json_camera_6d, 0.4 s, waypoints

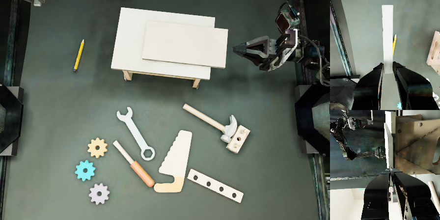R 171 -145 608, -99 -13 3, 0 21 98, 0. L -280 -244 557, -1 10 99, 100 4 1, 14. Camera 711, 1 -20 -98
{"right": {"position": [0.171, -0.145, 0.608], "rotation": [0.132, -0.970, 0.206, 0.005, 0.208, 0.978], "gripper": 0.000}, "left": {"position": [-0.280, -0.244, 0.557], "rotation": [0.035, -0.994, 0.105, 0.999, 0.036, 0.006], "gripper": 0.014}}

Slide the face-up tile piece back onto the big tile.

{"right": {"position": [0.141, -0.149, 0.607], "rotation": [0.136, -0.969, 0.207, 0.003, 0.209, 0.978], "gripper": 0.000}, "left": {"position": [-0.225, -0.222, 0.558], "rotation": [0.037, -0.994, 0.103, 0.999, 0.038, 0.008], "gripper": 0.000}}
